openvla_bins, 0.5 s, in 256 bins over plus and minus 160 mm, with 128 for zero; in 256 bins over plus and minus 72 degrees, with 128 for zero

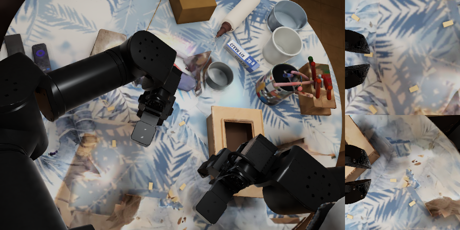R 92 165 772, -22 33 92, -75 -66 6, 20. L -69 15 881, -21 33 92, -91 -40 -7, 19. Camera 873, 21 -33 -92

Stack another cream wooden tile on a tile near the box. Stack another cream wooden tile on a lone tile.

227 107 153 127 129 129 68 97 146 112 132 122 111 71
